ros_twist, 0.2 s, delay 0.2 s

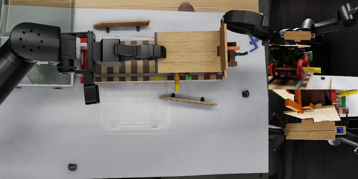R 486 -266 201, 26 96 -13, -1 13 99, 13. L 421 -120 143, 0 -99 12, 1 -12 -99, 4. Camera 295 -1 699, 7 -10 -99, -1 -100 9

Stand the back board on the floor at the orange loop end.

right_twist: {linear: {x: 0.005, y: -0.005, z: -0.029}, angular: {x: 0.09, y: 0.03, z: 0.00}}
right_gripper: {position: 0.000}
left_twist: {linear: {x: 0.000, y: 0.000, z: 0.000}, angular: {x: 0.00, y: 0.00, z: 0.00}}
left_gripper: {position: 0.000}
